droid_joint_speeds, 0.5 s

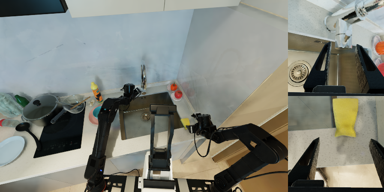R joints 24 74 -25 -23 -15 3, 308 -246 108, 63 12 -77, 18 -98 0, 68. L joints -19 121 -99 -16 6 -43, 611 160 114, 84 -23 -49, 19 -73 66, 30. Camera -98 63 883, 65 4 -76, 5 -100 -1

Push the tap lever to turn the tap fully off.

[0.00, 0.00, 0.00, 0.00, 0.00, 0.00, 0.27, -0.01, -0.11, 0.22, -0.13, 0.02, 0.01, 0.68]
